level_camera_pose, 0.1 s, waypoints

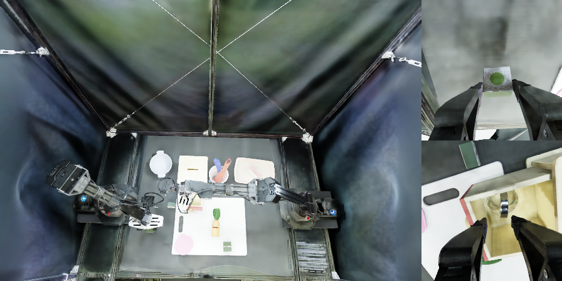R -92 1115 237, -13 99 3, 26 1 97, 26. L -266 1184 103, 0 99 -10, 100 0 -1, 37. Camera 1236, 2 90 44, 100 -2 0
R477779309487599503526501597026 L434796276500599490600500499037

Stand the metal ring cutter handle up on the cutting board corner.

R477778312487599504528500596026 L434796276500599490600500498024
